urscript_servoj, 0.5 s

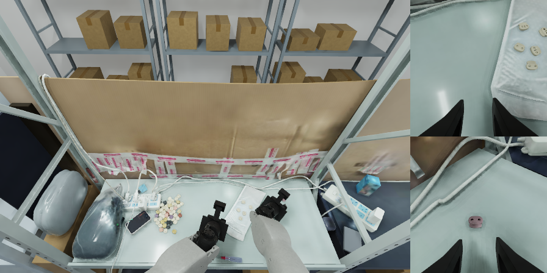R joints -11 2 3 51 -22 8 -46, 620 -307 35, 56 -66 -51, -76 -65 0, 33. L joints 9 24 -53 -87 43 25 -29, 512 3 95, 66 -24 -71, -35 -94 -1, 28. Torso joints -62. Base. Camera 161 62 944, 71 -1 -71, 0 -100 1
servoj([-0.1953, 0.0426, 0.0456, 0.8847, -0.3922, 0.1405, -0.8015]) # right
rq_move(161) # right
servoj([0.1642, 0.4252, -0.9207, -1.5239, 0.7485, 0.4392, -0.4996]) # left
rq_move(177) # left
set_torso([-0.062])
set_base([0.000, 0.000, 0.0000])

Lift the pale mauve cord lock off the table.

servoj([-0.1992, 0.0426, 0.0448, 0.8854, -0.3914, 0.1453, -0.7999]) # right
rq_move(158) # right
set_base([0.000, 0.000, -0.0002])
